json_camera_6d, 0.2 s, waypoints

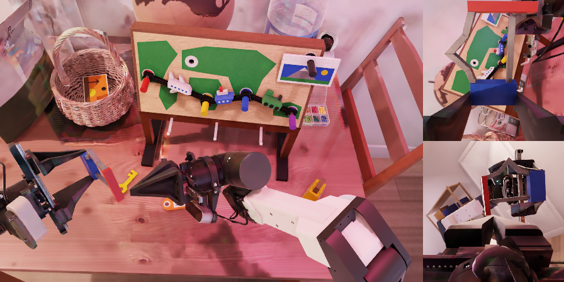R -119 78 570, -88 18 -44, -48 -25 84, 0. L -211 41 595, 75 -48 46, 23 84 49, 48. Camera 849, 3 -52 -85
{"right": {"position": [-0.119, 0.078, 0.570], "rotation": [-0.044, -0.951, -0.305, -0.476, -0.249, 0.843], "gripper": 0.000}, "left": {"position": [-0.211, 0.041, 0.595], "rotation": [0.621, 0.258, -0.740, 0.232, 0.841, 0.489], "gripper": 0.048}}

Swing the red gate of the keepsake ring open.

{"right": {"position": [-0.142, 0.082, 0.562], "rotation": [-0.050, -0.952, -0.302, -0.483, -0.242, 0.842], "gripper": 0.000}, "left": {"position": [-0.211, 0.042, 0.595], "rotation": [0.622, 0.260, -0.738, 0.226, 0.843, 0.488], "gripper": 0.005}}
